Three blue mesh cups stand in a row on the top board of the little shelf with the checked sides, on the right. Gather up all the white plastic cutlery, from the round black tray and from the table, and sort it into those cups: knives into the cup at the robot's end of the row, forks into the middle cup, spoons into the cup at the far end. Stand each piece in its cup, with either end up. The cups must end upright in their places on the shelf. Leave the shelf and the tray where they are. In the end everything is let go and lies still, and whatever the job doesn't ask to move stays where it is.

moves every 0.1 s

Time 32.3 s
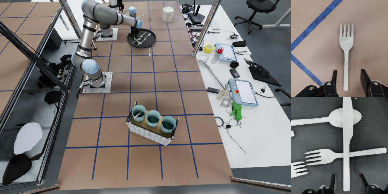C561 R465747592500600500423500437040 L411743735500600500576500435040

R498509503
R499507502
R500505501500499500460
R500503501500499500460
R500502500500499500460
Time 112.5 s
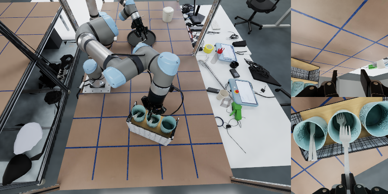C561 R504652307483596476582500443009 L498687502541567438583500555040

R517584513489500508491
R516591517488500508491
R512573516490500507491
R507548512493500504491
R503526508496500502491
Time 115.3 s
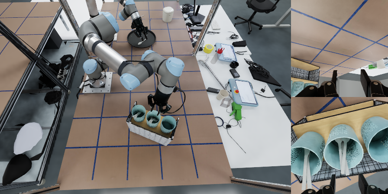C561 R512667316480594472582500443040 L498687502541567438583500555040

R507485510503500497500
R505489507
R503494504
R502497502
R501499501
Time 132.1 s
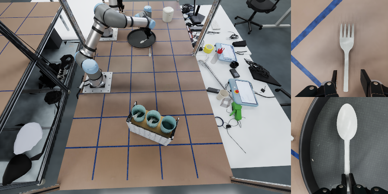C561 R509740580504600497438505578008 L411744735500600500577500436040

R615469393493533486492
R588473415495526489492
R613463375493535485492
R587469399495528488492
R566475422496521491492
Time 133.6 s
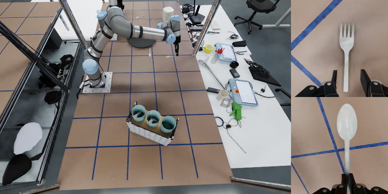C561 R578714479522590462529531590008 L411744735500600500577500436040

R524466393493523490492
R522449335489535484492
R515457367491528487492
R511464391493523489492
R501446336488535485492
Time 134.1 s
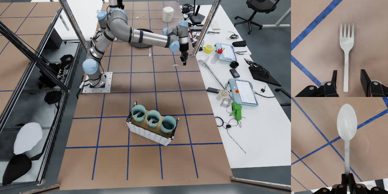C561 R585703439520583448558533574008 L411744735500600500577500436040

R498456368490528488492
R496463392492523490492
R480445341487534485492
R481455374490527488492
R483462398491522490492
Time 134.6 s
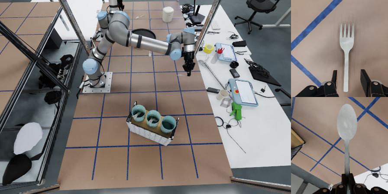C561 R584691399512575434581531550008 L411744735500600500577500436040

R463445353486532486492
R468455383489526489492
R472462405491521491492
R449446368486530487492
R457456396489524490492
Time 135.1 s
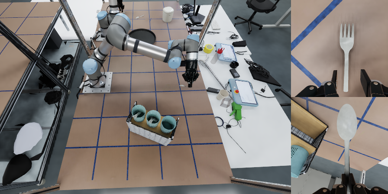C561 R575679365501566425594526524008 L411744735500600500577500436040

R429438355483534486492
R441449386486527489492
R454460415489520491492
R435451399486525490492
R417442386482530488492
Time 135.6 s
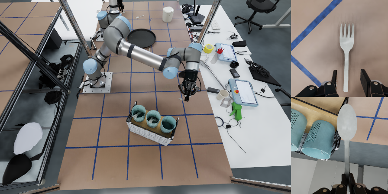C561 R559665332486556418599516494008 L411744735500600500577500436040

R427449402485526490492
R417446400483527490492
R422450415485524491492
R434458432487520493492
R452469453491514495492
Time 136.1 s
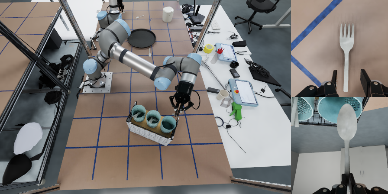C561 R537652303469545416594504467008 L411744735500600500577500436040

R469479472494509497492
R483487485497505498492
R490491493498502499492
R495493496
R496494498
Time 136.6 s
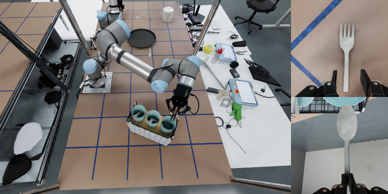C561 R532648298465542416592500462008 L411744735500600500577500436040

R497496499
R498498500
hold
hold
hold
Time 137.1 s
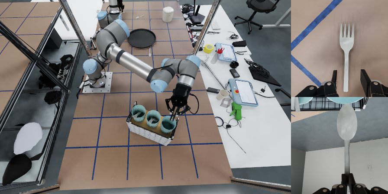C561 R531647298465542416592500462008 L411744735500600500577500436040

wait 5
R503511500
R508535502497500502492
R511565506493500503492
R511592512490500505492
R507602518488500505492
R503590519489500505492
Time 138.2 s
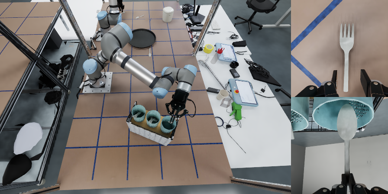C561 R534666300464535413592500462008 L411744735500600500577500436040

R500565515492500503492
R498541510495500502492
R498522506
R499512503
R500506501
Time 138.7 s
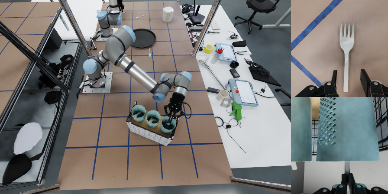C561 R533678303464530412592500462008 L411744735500600500577500436040

R500503501
R500502500
hold
hold
hold
hold
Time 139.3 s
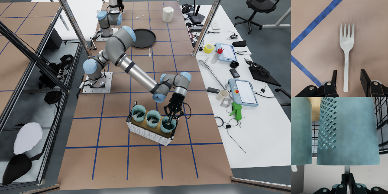C561 R533679303464529412592500462008 L411744735500600500577500436040

R500499500500500500532
R500499500500500500532
R501494502506497505532
R502490504513495509532
R503485506519492513524
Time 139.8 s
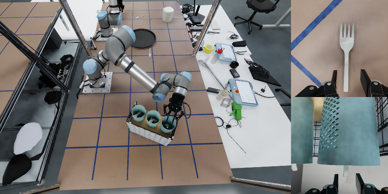C561 R534679304464532412593505464035 L411744735500600500577500436040

R503480507522490515509
R502478507524489517500
R502478507525489518500
R501482506527481533500
R500487504529473547500
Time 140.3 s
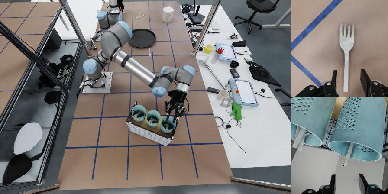C561 R535674306466545418592532480040 L411744735500600500577500436040

R500491502523476541500
R499494501516482531500
R499495500509489518500
R499496500505495509500
R499497500502497504500
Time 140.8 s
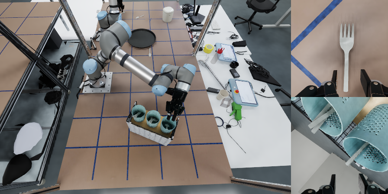C561 R535673306466548419579561503040 L411744735500600500577500436040

R499497499
R499497499
R500498499
hold
hold
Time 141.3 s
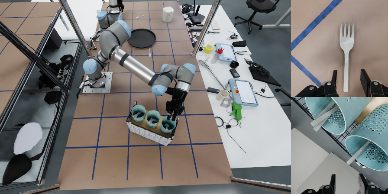C561 R535672306467548419578562505040 L411744735500600500577500436040

hold
hold
R503503504501500500500
R512509516504496502500
R526518535508490505500
